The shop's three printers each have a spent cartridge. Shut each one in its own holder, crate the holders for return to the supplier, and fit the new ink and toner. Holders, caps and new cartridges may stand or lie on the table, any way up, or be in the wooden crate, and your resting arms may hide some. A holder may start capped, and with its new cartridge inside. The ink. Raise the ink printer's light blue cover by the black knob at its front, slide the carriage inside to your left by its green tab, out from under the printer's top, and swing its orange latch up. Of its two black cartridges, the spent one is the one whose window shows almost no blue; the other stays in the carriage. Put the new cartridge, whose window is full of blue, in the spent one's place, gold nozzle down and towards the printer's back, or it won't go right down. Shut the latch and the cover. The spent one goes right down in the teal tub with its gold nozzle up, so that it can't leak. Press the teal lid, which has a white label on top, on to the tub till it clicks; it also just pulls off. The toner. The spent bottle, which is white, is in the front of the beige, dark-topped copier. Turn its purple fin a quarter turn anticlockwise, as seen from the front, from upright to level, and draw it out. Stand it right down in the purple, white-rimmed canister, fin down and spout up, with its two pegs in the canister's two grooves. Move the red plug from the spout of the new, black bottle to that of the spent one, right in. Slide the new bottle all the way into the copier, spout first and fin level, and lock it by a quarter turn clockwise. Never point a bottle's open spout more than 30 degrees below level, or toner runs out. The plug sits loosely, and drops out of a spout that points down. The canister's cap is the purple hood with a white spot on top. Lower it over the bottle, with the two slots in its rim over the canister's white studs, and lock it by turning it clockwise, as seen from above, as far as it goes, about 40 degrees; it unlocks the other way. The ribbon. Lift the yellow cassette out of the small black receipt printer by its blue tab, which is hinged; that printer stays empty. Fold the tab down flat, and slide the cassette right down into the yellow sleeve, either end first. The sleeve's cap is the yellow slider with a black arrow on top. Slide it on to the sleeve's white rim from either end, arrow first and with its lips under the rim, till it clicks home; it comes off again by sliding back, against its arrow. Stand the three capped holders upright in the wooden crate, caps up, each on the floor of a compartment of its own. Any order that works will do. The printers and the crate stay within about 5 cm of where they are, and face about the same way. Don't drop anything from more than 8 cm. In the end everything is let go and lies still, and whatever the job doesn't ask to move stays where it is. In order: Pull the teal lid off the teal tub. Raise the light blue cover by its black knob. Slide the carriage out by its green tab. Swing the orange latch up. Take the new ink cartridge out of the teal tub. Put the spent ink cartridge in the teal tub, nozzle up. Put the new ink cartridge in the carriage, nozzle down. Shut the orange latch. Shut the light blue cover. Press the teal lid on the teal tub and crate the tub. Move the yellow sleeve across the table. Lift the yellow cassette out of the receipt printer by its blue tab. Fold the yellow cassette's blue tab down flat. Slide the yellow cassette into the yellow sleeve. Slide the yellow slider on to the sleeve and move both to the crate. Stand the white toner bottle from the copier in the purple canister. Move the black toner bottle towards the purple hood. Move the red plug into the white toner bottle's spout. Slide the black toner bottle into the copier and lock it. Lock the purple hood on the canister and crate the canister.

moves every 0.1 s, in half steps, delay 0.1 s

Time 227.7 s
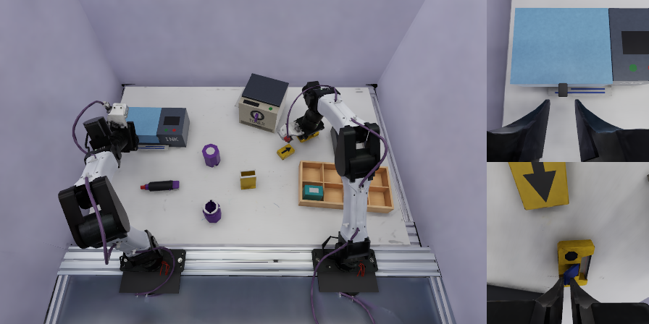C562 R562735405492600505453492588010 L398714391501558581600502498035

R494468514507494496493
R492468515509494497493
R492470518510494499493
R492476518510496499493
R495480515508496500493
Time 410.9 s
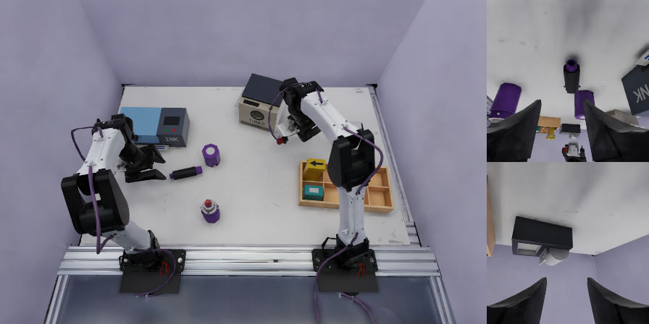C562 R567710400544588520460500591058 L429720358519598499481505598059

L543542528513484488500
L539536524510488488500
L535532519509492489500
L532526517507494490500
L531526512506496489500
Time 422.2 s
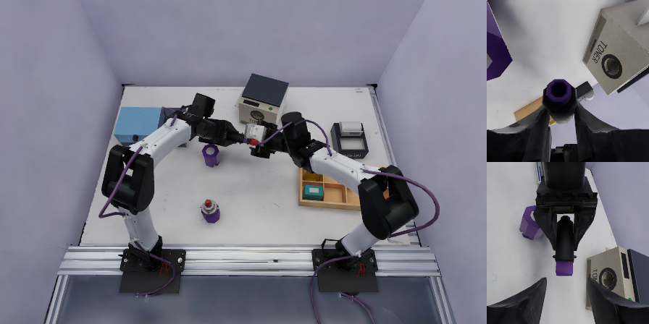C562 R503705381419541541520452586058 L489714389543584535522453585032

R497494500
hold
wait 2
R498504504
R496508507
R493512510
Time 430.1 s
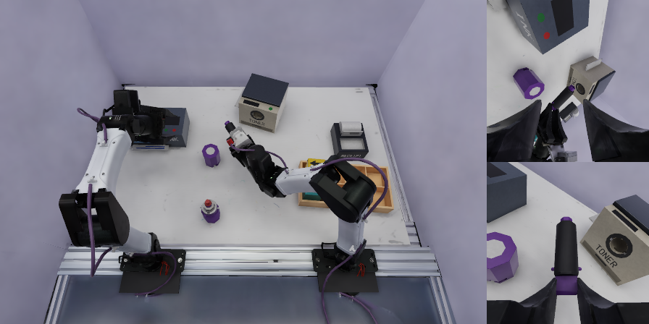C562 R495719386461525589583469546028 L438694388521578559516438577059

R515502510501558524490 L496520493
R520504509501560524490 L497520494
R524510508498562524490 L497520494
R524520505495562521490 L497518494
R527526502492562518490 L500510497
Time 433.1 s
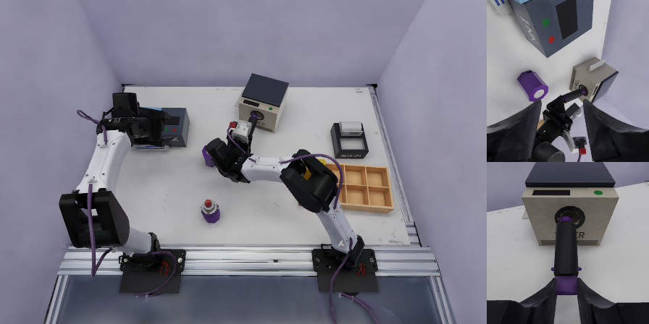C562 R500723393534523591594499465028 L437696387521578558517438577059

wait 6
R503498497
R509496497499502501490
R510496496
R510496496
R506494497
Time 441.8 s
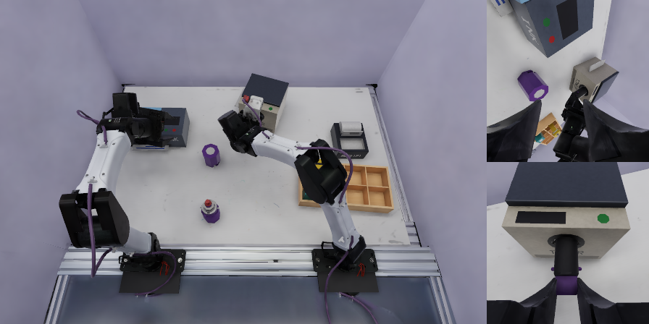C562 R507721405529545585595500468028 L437696387521579558517438577059

R499500499504502499490
R493502496509504497490
R492502494510504496490
R497500500509506495490
R505500506507506493490
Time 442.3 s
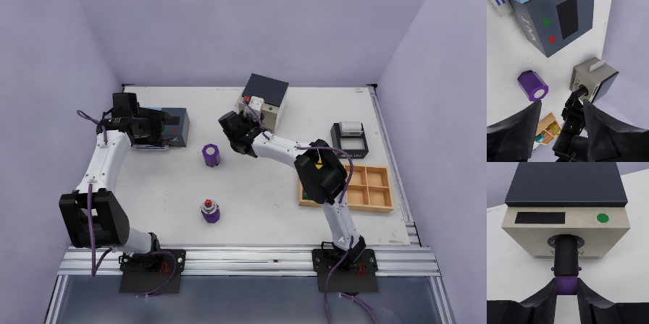C562 R507721405529543585595501467028 L437696387521579558517438577059

R508500512507508493490
R507500510507506493490
R505500514507506493490
R507500519507506493490
R509500521507506493490
R512498527507506493490
R512498533509506495490
R514498536509506495490
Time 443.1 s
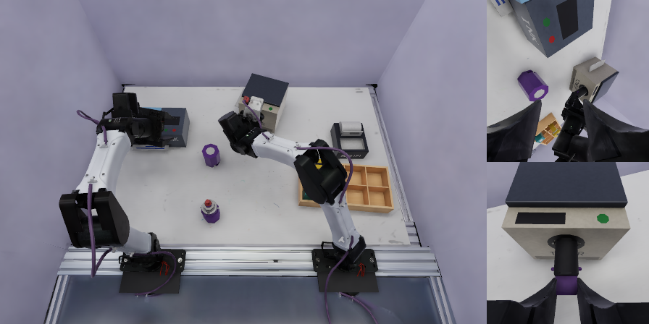C562 R507721405529543586595501468028 L437696387521579558517438577059

R514498539507506496490
R516498540507506496490
R516498540507508496490
R516498543507508496490
R517496547507508496490
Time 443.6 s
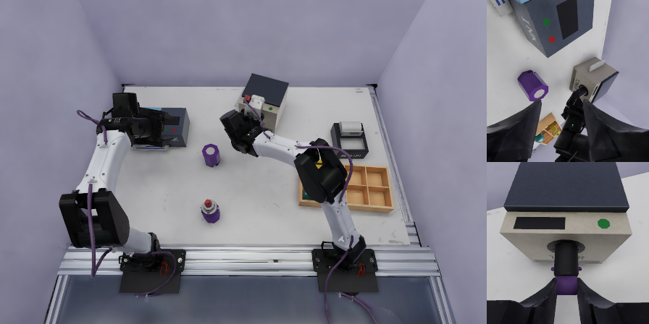C562 R508721407529542586595501468028 L437696387521579558517438577059

R518498546506506495490
R517498542506506495490
R516498540506506495490
R517498542506506495490
R518496546506506495490
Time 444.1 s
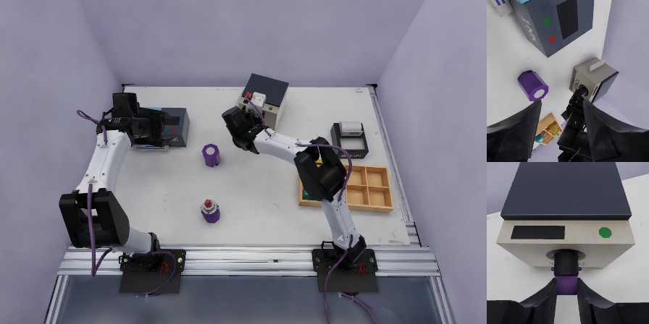C562 R509721410529542586595502467028 L437696387521579558517438577059

R520496550506506495490
R521496552506506495490
R518496549507506496490
R517496542507506496490
R513498529506506495490
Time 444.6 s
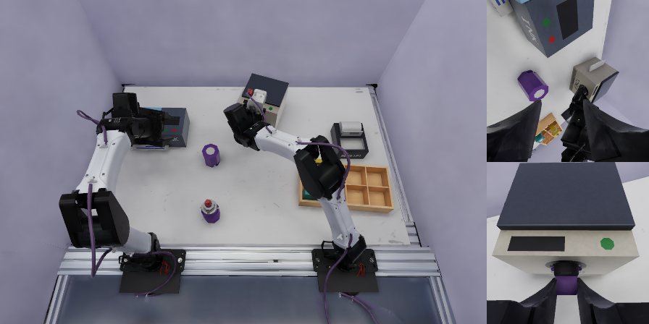C562 R510721414529542586594502467028 L437696387521579558517438577059

R512498524506506495490
R512498524506506495490
R512498524506506495490
R511496523506504495490
R509496516504504496490
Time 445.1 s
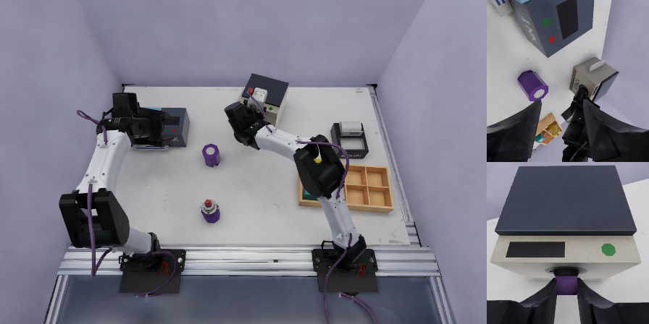C562 R511721416530541586594501466028 L437696387521579558517438577059

R504498504
R503498503
R503498503
R503498503
R503498503
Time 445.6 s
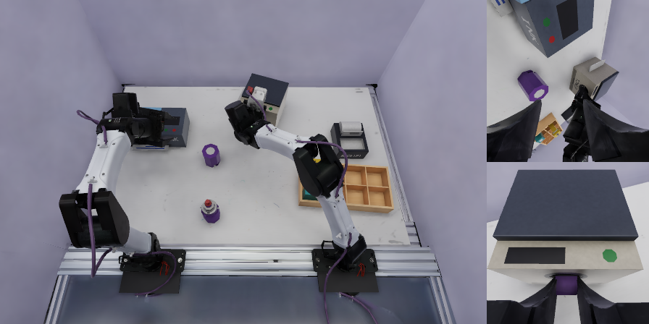C562 R511721417531540586594500466028 L437696387521579558517438577059

R503498503505502506490
R503498503508502512490
R503498503511502523490
R503498503515502533490
R503496503517500544490
R503498503520500553490
R504498502519498559490
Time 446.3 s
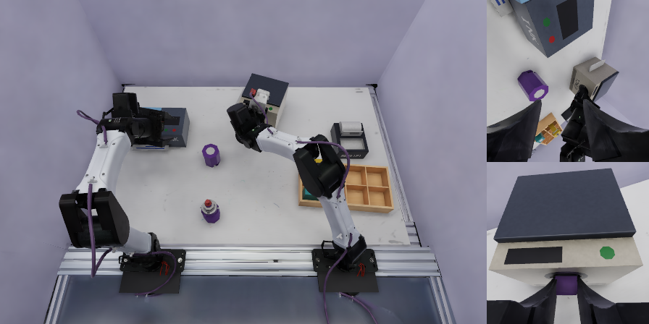C562 R511721417529537588593510465028 L437696387521579558517438577059

R503496503521498563490
R503496503519496564490
R501496501519496564490
R501498501519496564490
R503498500521496563490
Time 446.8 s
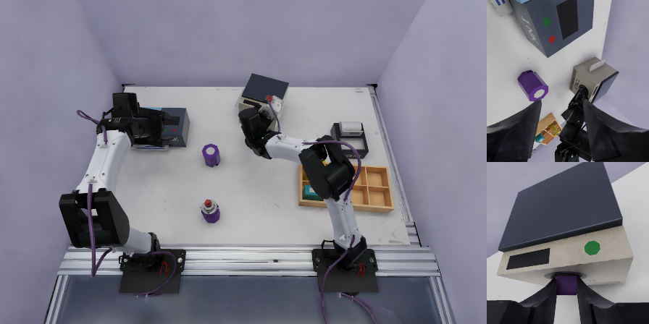C562 R511721417518533593586541469028 L437696387521579558517438577059

R503498500521496563490
R504498502521494563490
R504496502519494561490
R504498502518494563490
R503498500518494563490
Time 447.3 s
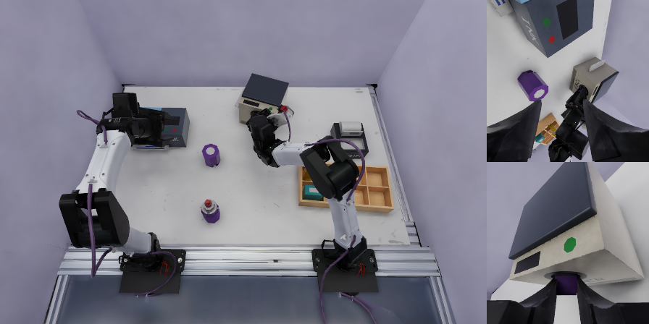C562 R510721417510525596568569476028 L437696387521579558517438577059

R503498500521494563490
R503498500521494563490
R503500500524494563490
R503500500522494561490
R503498500524494563490
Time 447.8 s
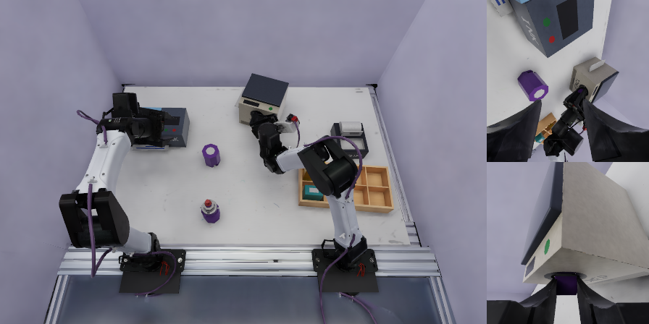C562 R510721417503515599543589485028 L437696387521579558517438577059

R503498500521492560490
R504498499520492556490
R504498499517492547490
R504498499513492540490
R504498499510490534490
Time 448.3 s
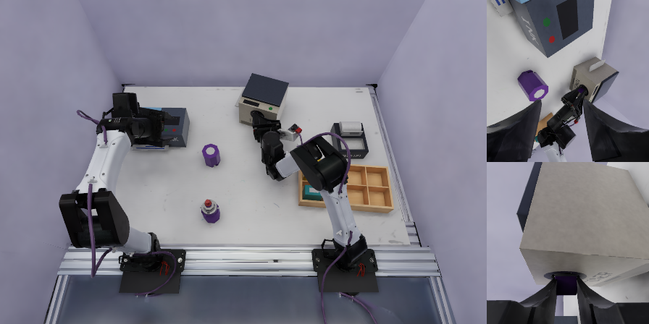C562 R510721418501504600516599496028 L437696387521579558517438577059

R504498499510490531490
R504500499509490530490
R503500497510490529490
R500500497510492529490
R499500496510492529490
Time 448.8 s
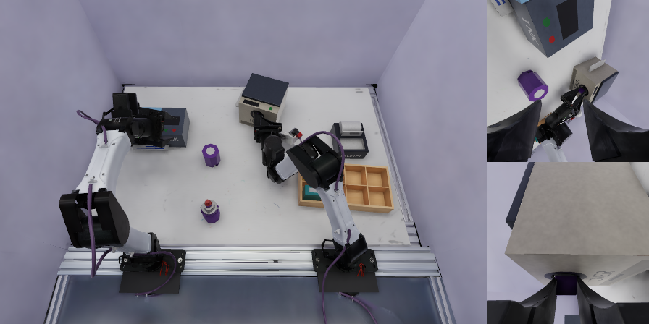C562 R510720418500498600501600502028 L437696387521579558517438577059

R499500496510492529490
R500500500500500500490
R500500500500500500490
hold
hold
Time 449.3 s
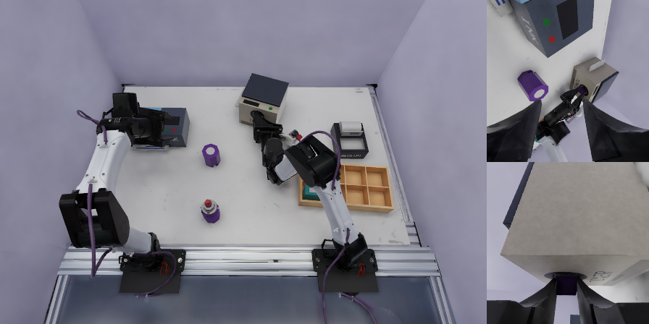C562 R510720418499494600496600506028 L437696387521579558517438577059

R500500500499500499528
R500500500499500499528
R500502500499500499526
R499522501489498494500
R497526503487498493500
R497526503487498493500
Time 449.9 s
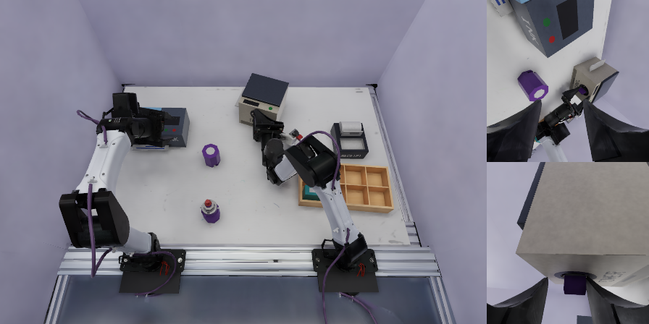C562 R510717417500489599494599511054 L437696387521579558517438577059

R497526503487498493500
R497524503487498493500
R497524503487498493500
R497526503487498493500
R497524503487498493500
R497526503487498493500
R497526503487498493500
R497526503487498493500
R497524503487498493500
R497526491487498493500
R499526482487498493500
R498528474487498493500
R498528469487498493500
R497528465487498493500
R490524463489496494500
R478512463493490496500
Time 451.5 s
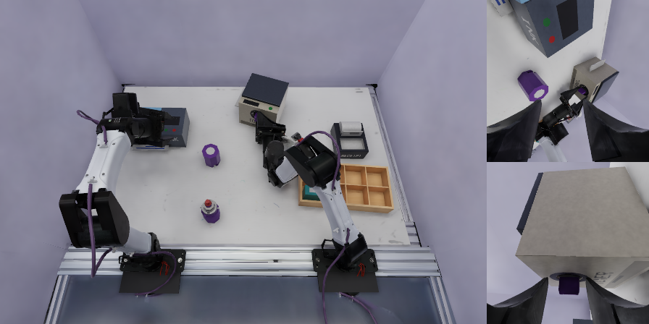C562 R513720416505492600496600508054 L437696387521579558517438577059

R470502459494486497500
R466498461496484498500
R463490466500482500500
R456482470501478501500
R453480470503478503500
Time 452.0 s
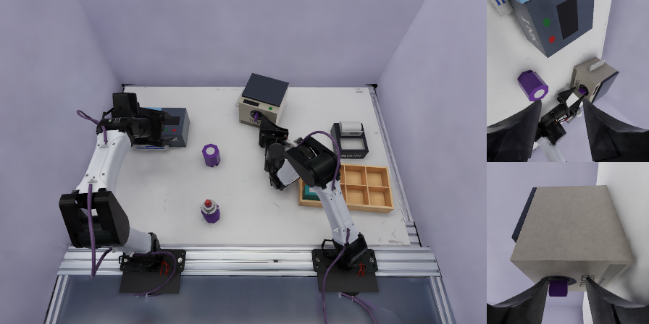C562 R517723414510495599499600505054 L437696387521579558517438577059

R451482472501476501500
R451480472501478501500
R454482475501478501500
R462484483503482503500
R478496491501486501500
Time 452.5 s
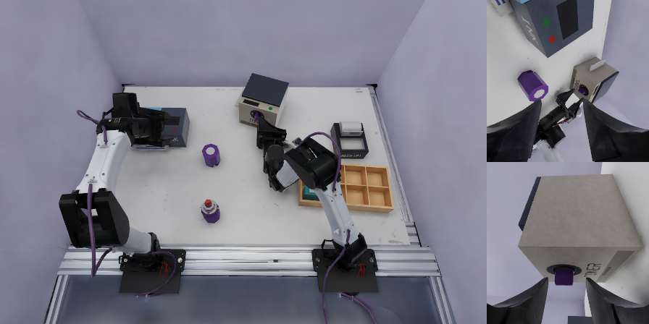C562 R513721411505494600498600506054 L437696387521579558517438577059

R492506497499492501500
R497508500
R501506501
R504504502
R506504503
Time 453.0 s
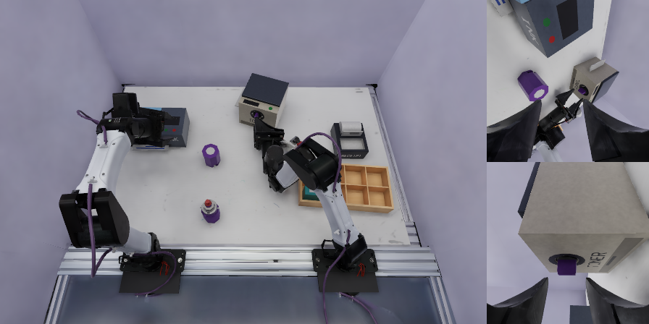C562 R510720410500494600497600506054 L437696387521579558517438577059

R504506502
R504504502
R501504501
R503506500
R501504501
R501504501
R501504501
R500504500
R500504500
R501504501
R501504501
R501504501
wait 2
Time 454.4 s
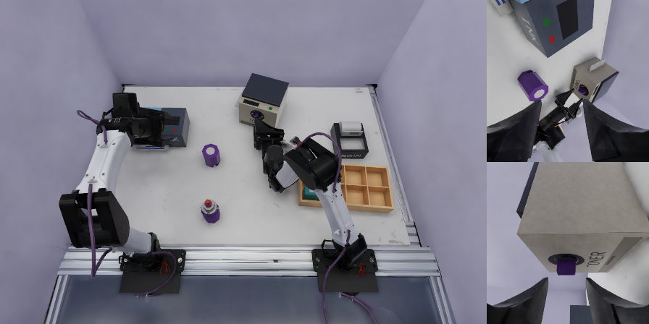C562 R510721410500495600497600505054 L437696387521579558517438577059

hold
R493500496500498492500
R485498490499496484500
R474494481497490473500
R467492474495486463500
R456482462496482455500
R446474457499478449500
R443476454499476446500
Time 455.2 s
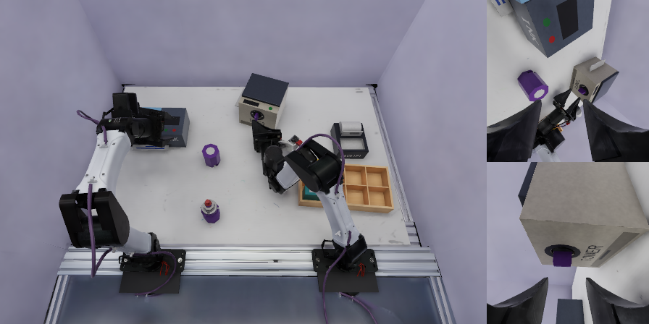C562 R507721407495499600512599502054 L437696387521579558517438577059

R445486453497474442500
R449492455496474440500
R450496453496474440500
R450496453496474440532
R449498452495474439532
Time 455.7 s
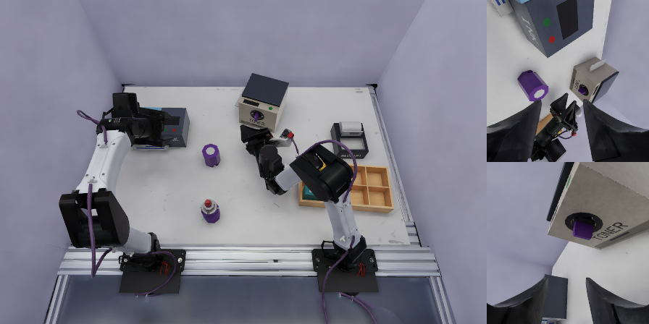C562 R499718400483504598541591504058 L437696387521579558517438577059

R451500450495474439524
R451500450495474439500
R453496453496476440500
R452492458496476440500
R450484459497476442500
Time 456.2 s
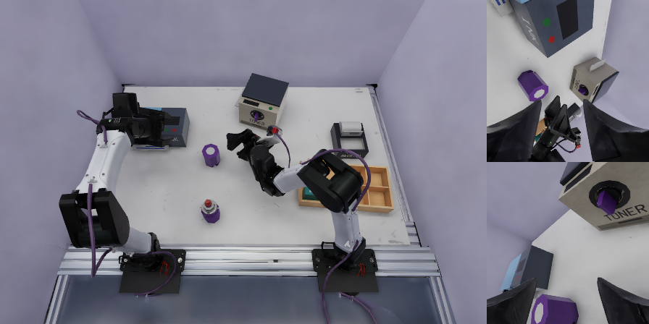C562 R491719391472516595568573508086 L437696387521579558517438577059

R450480462499476443500
R453482459499476443500
R456484459499478443500
R459486459497478442500
R463482461497480442500
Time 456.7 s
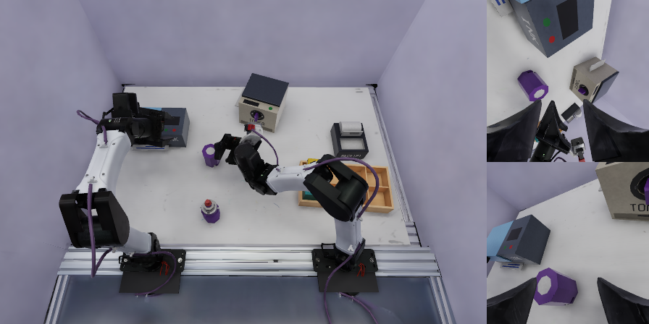C562 R481718383464529589585549519086 L437696387521579558517438577059

R466480461499480443500
R469478461499482443500
R471482461499482443500
R473486465499482446500
R485496476499488455500
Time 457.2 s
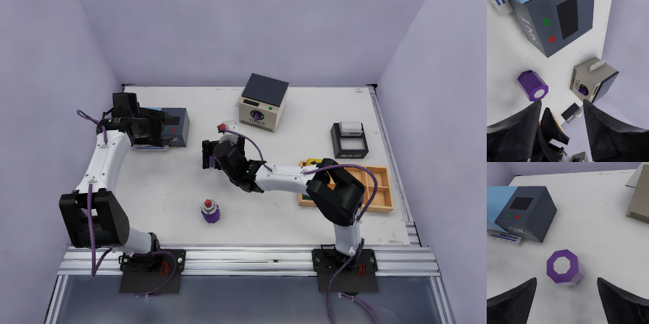C562 R473714375462541583593522531086 L437696387521579558517438577059

R495520491498492463500
R501540504498496469500
R501548513498498474500
R497540514501498480500
R494524517503500486500
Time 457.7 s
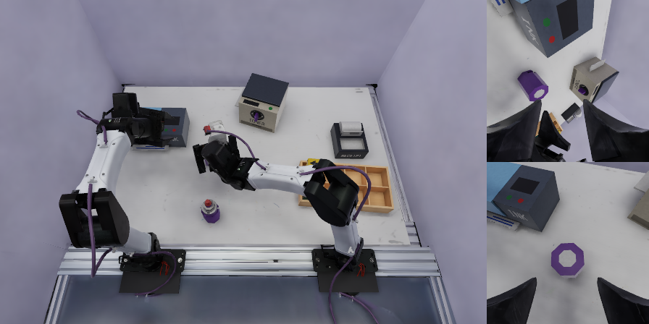C562 R471716373465549580593507537086 L437696387521579558517438577059

R490514518503500489500
R488512519503500492500
R492512518503500492500
R495512513502500493500
R497508511503502494500
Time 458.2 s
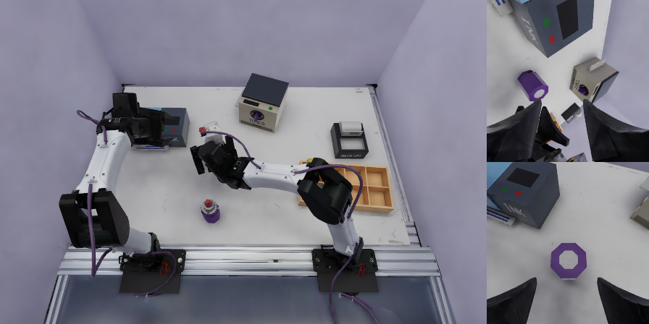C562 R469719374466551579592502538086 L437696387521579558517438577059

R497504511
R497502511
R497504511
R497504511
R498502507
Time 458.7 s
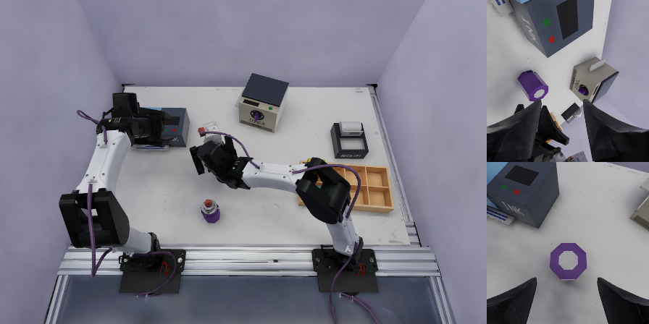C562 R469720374467551579592501538086 L437696387521579558517438577059

R500498506
R500494503
R499494501
R499496501
R499496501
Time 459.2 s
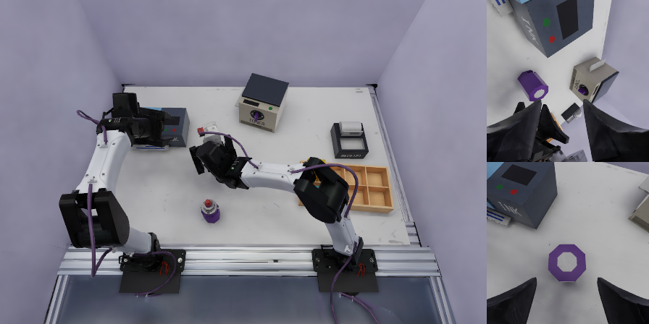C562 R469720375468550580593499537086 L437696387521579558517438577059

R499496501
R499496501
R499496501
R499496501
R499496501
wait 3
R498502504
R497508508
R495512510
R494518511
R494524511
R493528510
R493528510
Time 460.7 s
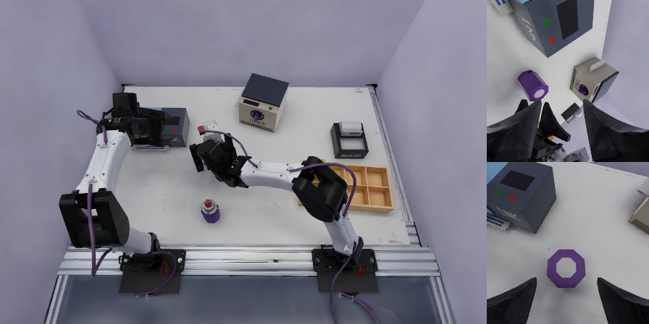C562 R469721377468549581593500536086 L437696387521579558517438577059

R493526510
R491526508
R491526508
R491522505
R490522504
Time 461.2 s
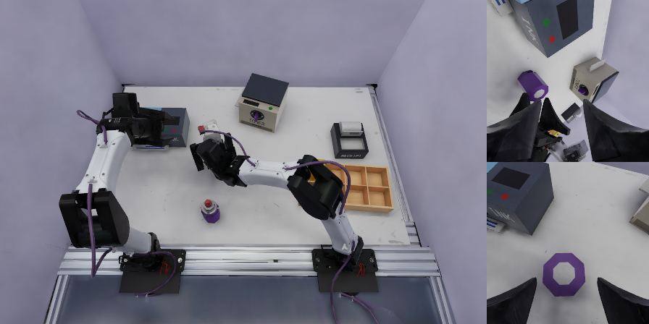C562 R469723380469549582594500535086 L437696387521579558517438577059

R491522505
R490524507
R488528508
R490530507
R490524504
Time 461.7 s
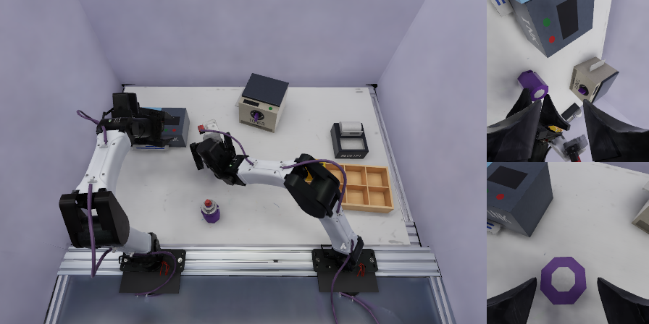C562 R468726382469549582594500535086 L437696387521579558517438577059

R492518500
R493512498
R492510497
R493512496
R496512496
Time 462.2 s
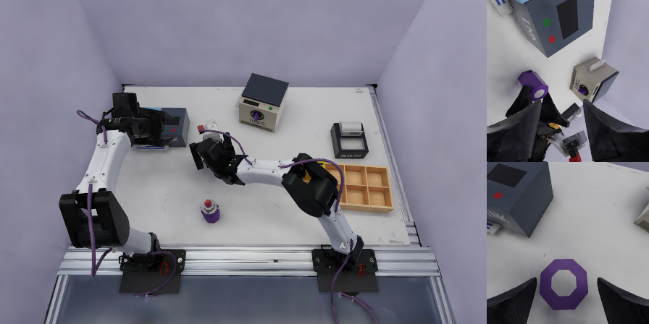C562 R467727382469549581593500536086 L437696387521579558517438577059

R497510497
R500506497
hold
hold
hold
